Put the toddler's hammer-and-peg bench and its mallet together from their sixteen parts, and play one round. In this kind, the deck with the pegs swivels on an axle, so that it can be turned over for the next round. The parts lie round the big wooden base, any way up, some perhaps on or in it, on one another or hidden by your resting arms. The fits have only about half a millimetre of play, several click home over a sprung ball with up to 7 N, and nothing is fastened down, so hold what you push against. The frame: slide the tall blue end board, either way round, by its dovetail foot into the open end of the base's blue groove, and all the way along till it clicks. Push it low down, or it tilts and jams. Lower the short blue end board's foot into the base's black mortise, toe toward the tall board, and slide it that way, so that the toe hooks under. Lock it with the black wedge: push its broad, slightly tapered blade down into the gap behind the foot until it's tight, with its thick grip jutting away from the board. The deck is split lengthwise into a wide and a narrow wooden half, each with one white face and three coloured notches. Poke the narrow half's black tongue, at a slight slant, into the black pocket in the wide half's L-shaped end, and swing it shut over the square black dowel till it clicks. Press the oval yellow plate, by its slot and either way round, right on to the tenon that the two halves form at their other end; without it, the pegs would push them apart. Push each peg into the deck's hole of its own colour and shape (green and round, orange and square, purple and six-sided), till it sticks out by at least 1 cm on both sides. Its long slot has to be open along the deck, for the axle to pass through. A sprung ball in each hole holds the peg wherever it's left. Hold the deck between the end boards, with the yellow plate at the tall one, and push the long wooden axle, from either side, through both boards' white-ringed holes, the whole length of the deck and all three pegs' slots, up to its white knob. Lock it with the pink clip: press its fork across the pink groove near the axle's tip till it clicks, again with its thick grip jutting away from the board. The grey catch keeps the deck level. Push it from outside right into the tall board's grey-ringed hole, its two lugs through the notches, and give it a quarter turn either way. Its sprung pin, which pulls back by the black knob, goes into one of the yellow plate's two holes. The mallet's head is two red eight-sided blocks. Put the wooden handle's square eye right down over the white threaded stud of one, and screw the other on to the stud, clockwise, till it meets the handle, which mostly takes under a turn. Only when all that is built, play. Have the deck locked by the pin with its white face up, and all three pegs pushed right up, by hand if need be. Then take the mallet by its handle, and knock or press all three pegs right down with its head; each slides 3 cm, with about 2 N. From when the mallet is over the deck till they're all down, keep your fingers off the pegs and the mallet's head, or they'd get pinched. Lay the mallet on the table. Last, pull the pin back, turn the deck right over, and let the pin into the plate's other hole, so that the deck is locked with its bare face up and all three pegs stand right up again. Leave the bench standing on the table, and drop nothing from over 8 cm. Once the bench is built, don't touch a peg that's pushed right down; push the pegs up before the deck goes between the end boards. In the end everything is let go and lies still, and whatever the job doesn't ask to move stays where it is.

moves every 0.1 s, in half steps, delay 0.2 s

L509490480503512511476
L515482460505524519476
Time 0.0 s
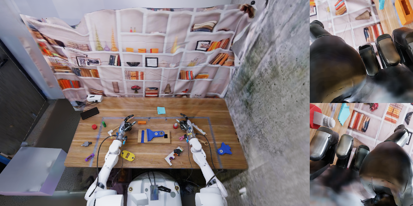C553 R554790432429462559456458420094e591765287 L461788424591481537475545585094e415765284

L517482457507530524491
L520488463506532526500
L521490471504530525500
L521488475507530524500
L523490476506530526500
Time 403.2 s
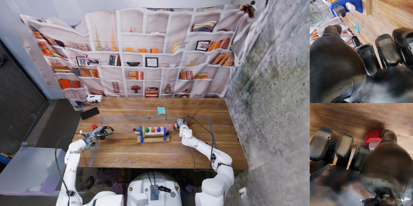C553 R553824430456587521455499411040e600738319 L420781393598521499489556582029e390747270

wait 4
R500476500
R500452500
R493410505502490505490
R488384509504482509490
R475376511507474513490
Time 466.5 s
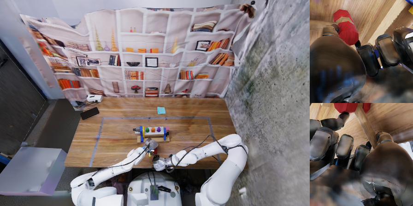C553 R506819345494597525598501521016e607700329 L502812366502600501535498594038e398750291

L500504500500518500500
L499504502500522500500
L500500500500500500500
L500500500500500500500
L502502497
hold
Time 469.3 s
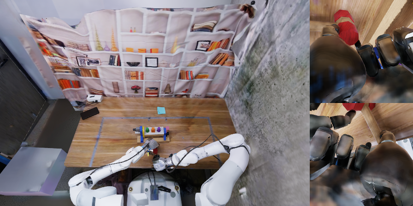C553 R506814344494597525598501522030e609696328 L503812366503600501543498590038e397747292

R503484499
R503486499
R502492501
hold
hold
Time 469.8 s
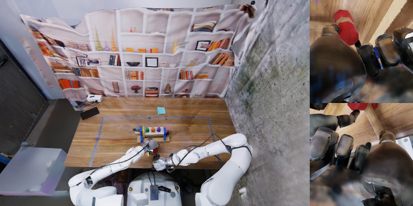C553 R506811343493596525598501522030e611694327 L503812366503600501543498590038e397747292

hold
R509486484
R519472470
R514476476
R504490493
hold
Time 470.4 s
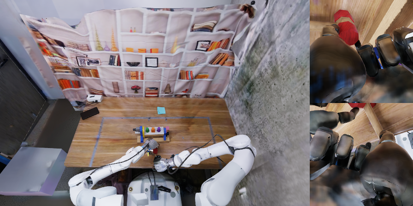C553 R509807339494597525598501521030e614693324 L503812366503600501543498590038e397747292

hold
Re517520482
Re529540464
Re534552455
Re532556451
Re532560447
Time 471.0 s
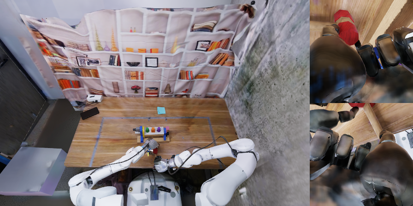C553 R508807339493597525598501522030e617697319 L503812366503600501543498590038e397747292

R509502505e530566441
R513502505e528568438
R517504507e525572434
R518506505e522580428
R519506506e519592421
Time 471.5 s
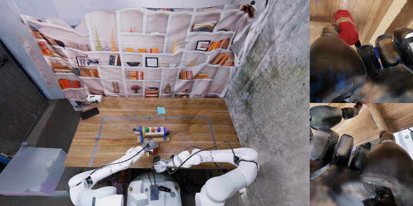C553 R506806339492597525598503522030e621708312 L503812366503600501543498590038e397747292

R524508506503502495500e516602410
R530508508503502495500e513614399
R536510506502504492500e508626388
R542512507503504490500e503638376
R548514508503504490500e496650367
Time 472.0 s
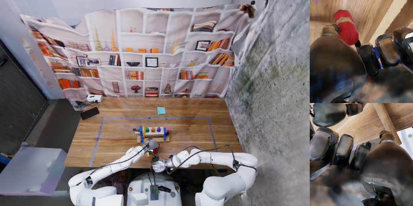C553 R503805338489596524597505523030e622716308 L503812366503600501543498590038e397747292

R552514509503506490500e488662358
R557516509501506489500e477674348
R560516511502506488500e465686341
R565518511502508488500e453696334
R570518514502508488500e444700329
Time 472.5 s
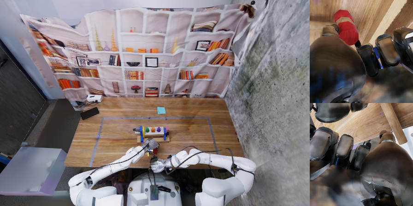C553 R500805338487596525597507525030e621724304 L503812366503600501543498590038e397747292

R575520514501510487500e448688336
R581520515501512487500e452672340
R585522516499514486500e455658347
R592524519499516486500e461642352
R598526521497518485500e467624358
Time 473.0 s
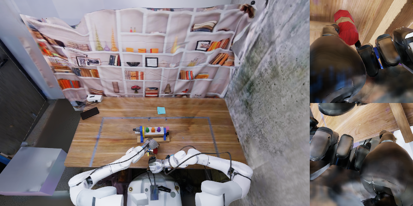C553 R496804337485595526596507528030e618734300 L503812366503600501543498590038e397747292

R606530523497520485500e474606366
R610532520495520484500e481588375
R613536519495520484500e487570387
R611536518495520484500e494554400
R609538515496518482500e500538413
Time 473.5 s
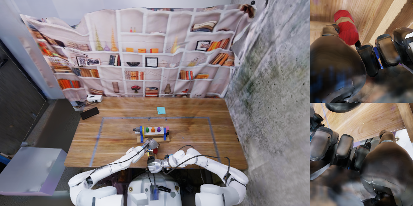C553 R495802338484595527595508529030e615744293 L503812366503600501543498590038e397747292

R602538511496516482500
R590536507495512484500
R579532505498508483500e510502462
R571530503500504484500e507504467
R568528501500504484500
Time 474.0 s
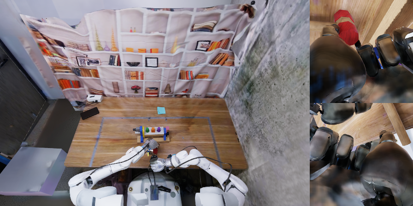C553 R500803339487596526597507523030e613749286 L503812366503600501543498590038e397747292

R571530501498504483500
R571530501498506483500
R552518506501506489500
R531508506501502494500
R519504504
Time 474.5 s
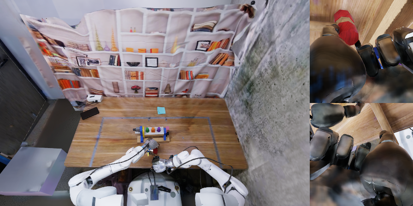C553 R507807339492596526598502521030e613750284 L503812366503600501543498590038e397747292

R510502506
R506500506
R503500502
hold
hold
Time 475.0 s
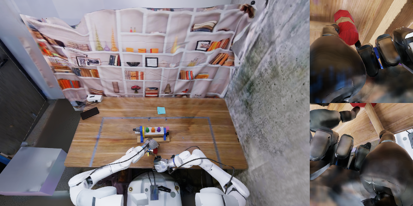C553 R509807339494596526598501521030e614749283 L503812366503600501543498590038e397747292

hold
R518494508489512503500
R537488516476522505500
R546490528472528505500
R540490527472528505500e519474511
R533492523474528506500e521470512
R532494525473528503500
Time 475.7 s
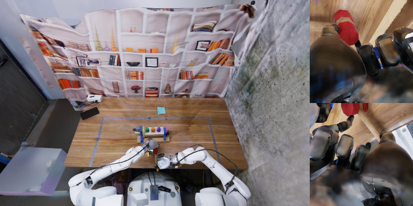C553 R514804341491599507600509504030e616747283 L503812366503600501543498590038e397747292

R526494519473526503500
R523494520473526503500
R521494516472526505500
R521496516472526505500
R520496513472526505500
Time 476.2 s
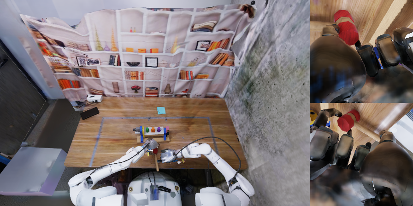C553 R520801344485598485597512479030e618743285 L503812366503600501543498590038e397747292

R516498511472526505500
R515498511472526505500
R513498510470526504500
R513498510469526506500 L500496500
R511498509469526506500 L499492502
